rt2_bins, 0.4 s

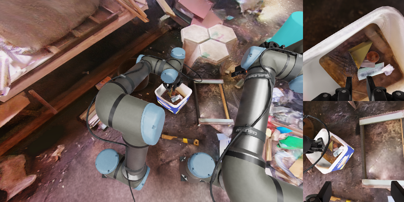R 377 -398 412, 26 32 -91, -2 -94 -33, 87. L 479 -108 128, -7 -2 -100, 34 -94 -1, 25. Camera -106 18 1016, 49 1 -87, 4 -100 1

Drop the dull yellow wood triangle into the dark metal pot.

0 128 128 128 128 128 128 1 128 127 120 128 128 128 183
